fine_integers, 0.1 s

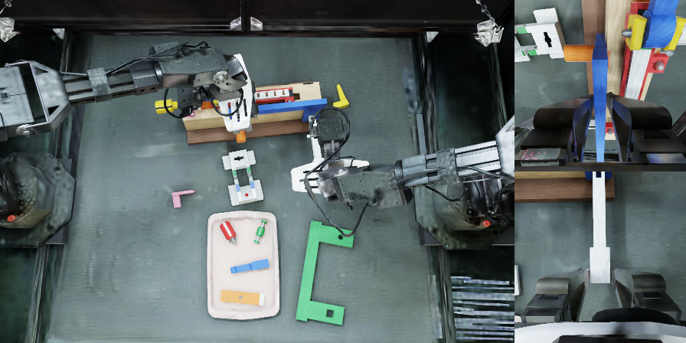R 58 -164 58, 37 4 -93, 10 -100 0, 21. L 179 -17 111, 3 -24 -97, 99 12 0, 12. Camera -180 -17 993, 25 -1 -97, 1 -100 1
5796,-16387,5845,-30605,-1494,-5820,2130,17858,-1721,11125,19542,22039,-2437,1174

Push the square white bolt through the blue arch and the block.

6259,-16355,5845,-30603,-1467,-5830,0,17852,-1698,11130,19533,22054,-2435,0
